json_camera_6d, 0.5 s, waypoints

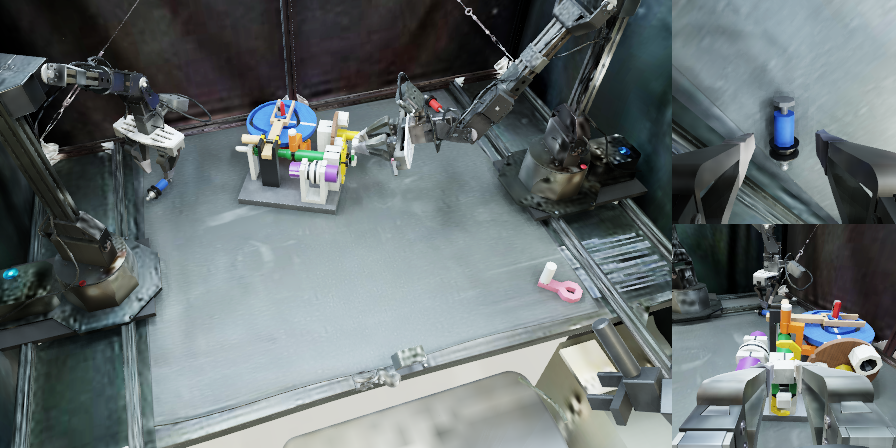R 46 -164 1120, -96 5 29, 15 -76 63, 17. L -383 -113 1195, 1 66 75, 90 33 -30, 44. Camera 864, 0 -67 -74
{"right": {"position": [0.046, -0.164, 1.120], "rotation": [-0.248, -0.648, -0.720, 0.154, -0.760, 0.631], "gripper": 0.017}, "left": {"position": [-0.383, -0.113, 1.195], "rotation": [0.441, -0.673, 0.594, 0.898, 0.326, -0.297], "gripper": 0.044}}

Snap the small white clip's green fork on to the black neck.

{"right": {"position": [0.043, -0.162, 1.127], "rotation": [-0.241, -0.650, -0.721, 0.160, -0.759, 0.631], "gripper": 0.000}, "left": {"position": [-0.383, -0.113, 1.195], "rotation": [0.441, -0.673, 0.594, 0.897, 0.327, -0.296], "gripper": 0.045}}
